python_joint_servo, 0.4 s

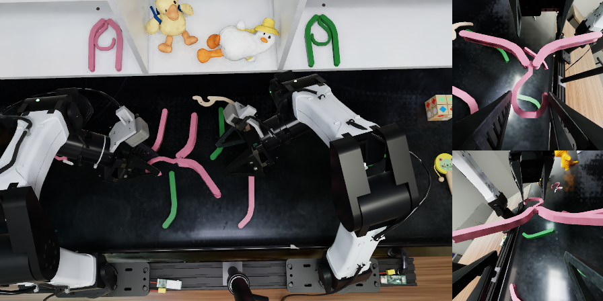R joints 16 113 68 -66 -70 -76, 244 -19 126, -36 87 -33, 82 13 -56, 86. L joints 5 97 60 -74 55 79, 232 129 130, -15 -84 -53, -84 -18 52, 46. Camera 67 -9 891, 24 -2 -97, -2 -100 1
right.servo_j([0.277, 1.973, 1.195, -1.143, -1.214, -1.324])
right.gripper.move(0.086)
left.servo_j([0.088, 1.701, 1.045, -1.300, 0.966, 1.380])
left.gripper.move(0.046)

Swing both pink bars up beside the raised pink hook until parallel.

right.servo_j([0.402, 1.927, 1.111, -0.752, -1.255, -0.990])
left.servo_j([0.092, 1.714, 1.013, -1.293, 0.963, 1.406])
left.gripper.move(0.000)
